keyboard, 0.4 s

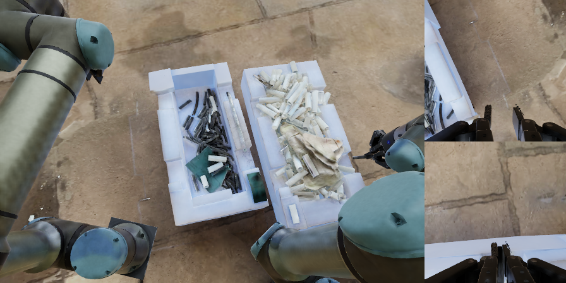R 543 817 242, 0 100 0, 10 0 -99, 8. L -339 601 414, 0 100 0, -97 0 22, 30. Camera 1056, 0 94 34, 100 0 0

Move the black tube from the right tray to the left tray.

R> a31 r60 w10 e1 x8 L> x1
